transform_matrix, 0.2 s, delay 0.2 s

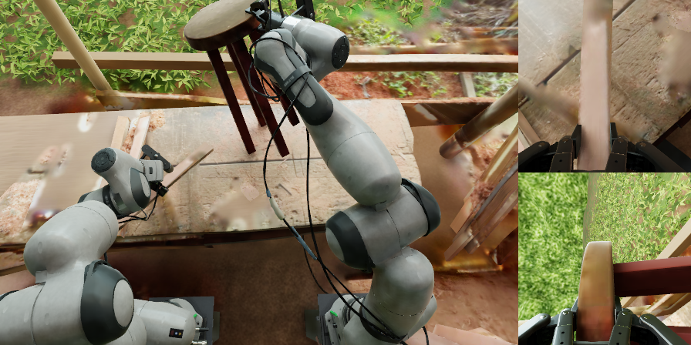R 806 27 571, 75 55 -36, -23 -28 -93, 42. L 444 365 163, 18 -13 -98, -65 -76 -2, 37. Camera 27 31 1206, 41 -2 -91, -2 -100 1
right matrix: 0.615 -0.234 0.753 0.806 -0.784 -0.282 0.553 0.027 0.083 -0.931 -0.357 0.571; gripper: 0.042
left matrix: 0.736 -0.653 0.178 0.444 -0.641 -0.757 -0.127 0.365 0.218 -0.020 -0.976 0.163; gripper: 0.037

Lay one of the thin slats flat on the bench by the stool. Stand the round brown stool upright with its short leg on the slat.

right matrix: 0.550 -0.263 0.793 0.789 -0.834 -0.229 0.503 0.012 0.050 -0.937 -0.345 0.571; gripper: 0.003
left matrix: 0.576 -0.809 0.118 0.395 -0.793 -0.588 -0.160 0.238 0.199 -0.002 -0.980 0.172; gripper: 0.000
